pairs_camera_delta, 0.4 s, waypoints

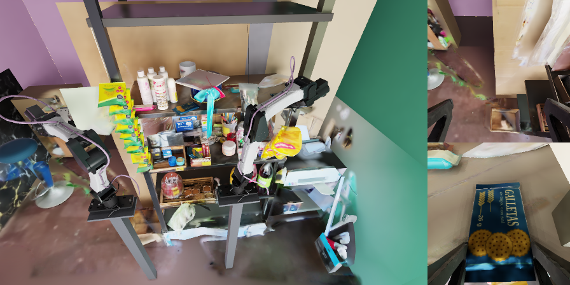R 353 -204 998, -16 -16 98, 98 -10 14, 60. L -687 -72 989, -9 -11 99, 99 -10 7, 90. Camera 1281, 0 -76 -65

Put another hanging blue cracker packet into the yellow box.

R: position x=-20 y=-4 z=-56 rotation rx=-3.0 ry=+13.1 rz=+1.6 grip=-1 | L: position x=+0 y=+0 z=+0
